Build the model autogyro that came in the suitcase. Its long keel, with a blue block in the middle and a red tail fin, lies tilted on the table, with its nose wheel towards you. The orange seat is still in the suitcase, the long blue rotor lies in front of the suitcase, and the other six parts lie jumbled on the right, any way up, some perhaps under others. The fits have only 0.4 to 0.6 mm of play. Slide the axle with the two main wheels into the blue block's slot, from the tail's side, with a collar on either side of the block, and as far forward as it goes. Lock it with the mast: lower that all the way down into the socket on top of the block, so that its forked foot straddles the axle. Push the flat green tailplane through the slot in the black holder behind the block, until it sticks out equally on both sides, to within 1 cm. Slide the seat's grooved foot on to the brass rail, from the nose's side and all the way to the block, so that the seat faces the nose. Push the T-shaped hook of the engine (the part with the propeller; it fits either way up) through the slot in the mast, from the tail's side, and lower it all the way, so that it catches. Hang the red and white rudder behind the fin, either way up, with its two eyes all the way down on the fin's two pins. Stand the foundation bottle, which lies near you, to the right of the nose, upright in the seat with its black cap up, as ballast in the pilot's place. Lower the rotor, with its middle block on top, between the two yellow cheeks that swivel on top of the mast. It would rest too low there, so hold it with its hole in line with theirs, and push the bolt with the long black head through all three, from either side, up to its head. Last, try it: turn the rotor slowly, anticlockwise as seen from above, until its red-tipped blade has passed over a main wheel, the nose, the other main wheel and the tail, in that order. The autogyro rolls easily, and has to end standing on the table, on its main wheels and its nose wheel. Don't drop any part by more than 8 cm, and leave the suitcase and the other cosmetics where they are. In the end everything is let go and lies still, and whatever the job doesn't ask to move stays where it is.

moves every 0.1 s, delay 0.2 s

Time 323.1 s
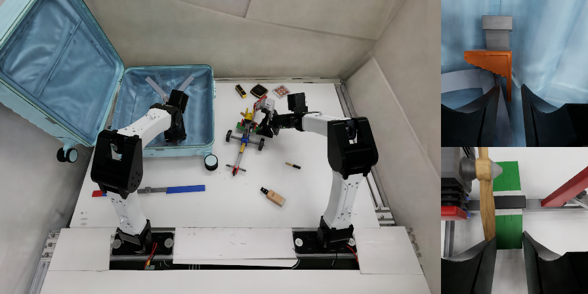C560 R537706392418551527531500595032 L451703377482591538597510522028

L499501497
L499501496
L499501496
L499501496
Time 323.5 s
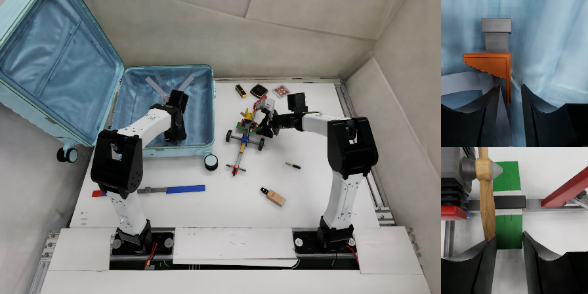C560 R537706392418551527531500595032 L451704378482591538597510522028

L499501496
L499501496
L499501496
L498501496499499501472
L498501497499499501472
L500501497498500499483
L502501497
L502501497
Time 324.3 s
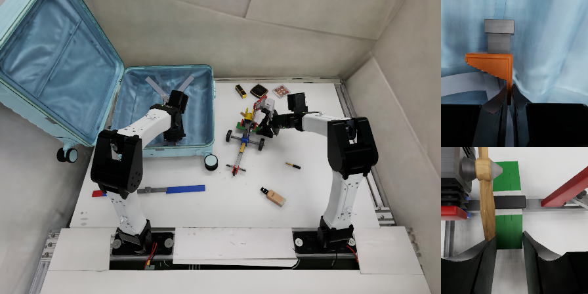C560 R537706392418551527531500595032 L450703378479590539597512522005

L503501498
L503496498
L503492498
L503483498
L503474498
L503463499
L502453504
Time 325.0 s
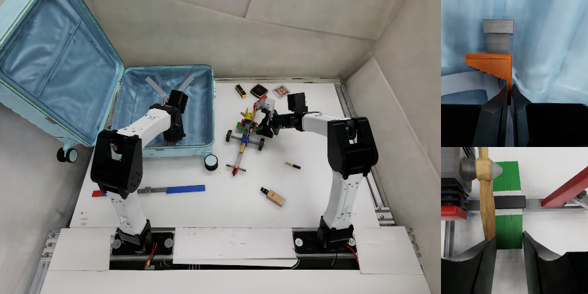C560 R537706392418551527531500595032 L450703376481591536597512522005

L500457509505499501496
L498462511507499502496
L496466512508499503496
L497470512508499503496
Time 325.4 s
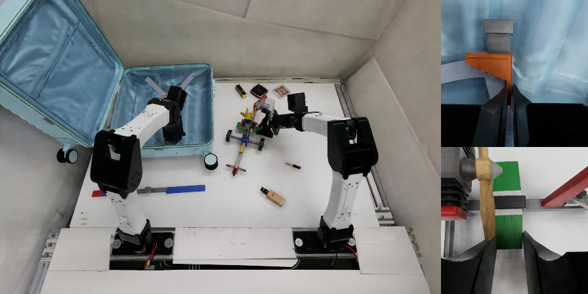C560 R537706392418551527531500595032 L451699374484594531597510521005

L497470512508499503496
L497470512508499503496
L497471512508499503496
L498475511508499502496
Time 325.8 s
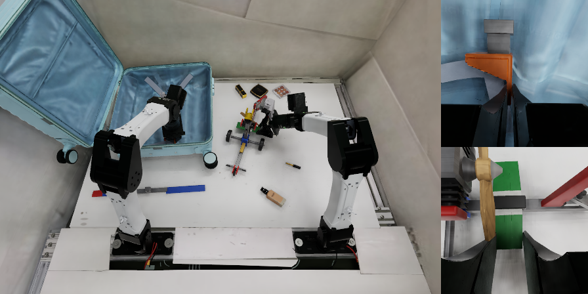C560 R537706392418551527531500595032 L451698374483594531597510521005

L499480511508500502496
L499484510508500501495
L499484511508501501495
L499484510508500501495
